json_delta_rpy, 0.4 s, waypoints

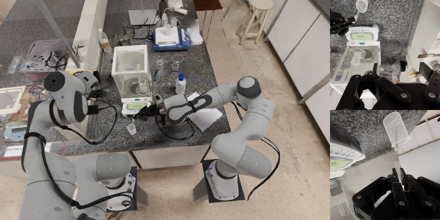R 353 191 136, -9 94 -34, -92 5 39, 11. L 344 354 393, 45 2 -89, 0 100 2, 87. Camera -197 24 1119, 51 -2 -86, -8 -100 -2

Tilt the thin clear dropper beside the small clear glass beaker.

{"right": {"position": {"x": 0.2, "y": 0.8, "z": -0.8}, "rotation": {"roll": 0.3, "pitch": 0.2, "yaw": 0.0}, "grip": 0.51}}
